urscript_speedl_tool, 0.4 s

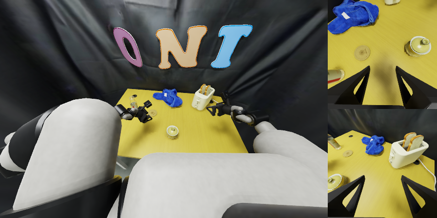R 345 447 462, -36 50 79, 91 0 41, 89. L -112 534 447, 53 74 41, 57 5 -82, 64. Base. Camera 679, 0 72 70, 100 0 0

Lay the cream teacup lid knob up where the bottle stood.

speedl(in_tool([0.000, 0.000, 0.000, 0.00, 0.00, 0.00]), a=5) # right
rq_move(2) # right
speedl(in_tool([0.042, 0.132, 0.049, -0.18, -0.18, 0.18]), a=5) # left
rq_move(73) # left
set_base([0.000, 0.000, 0.000])
